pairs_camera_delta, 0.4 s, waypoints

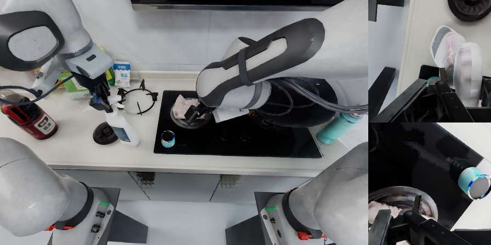R 51 -4 674, -33 56 76, -82 23 -53, 87. L -246 -56 554, 3 56 83, -19 -81 56, 33. Camera 687, -1 -59 -81

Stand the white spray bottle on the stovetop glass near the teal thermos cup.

R: position x=+0 y=+0 z=+0 rotation rx=+0.0 ry=+0.0 rz=-0.1 grip=+1 | L: position x=+25 y=+16 z=+46 rotation rx=-2.1 ry=-0.8 rz=+0.6 grip=-33
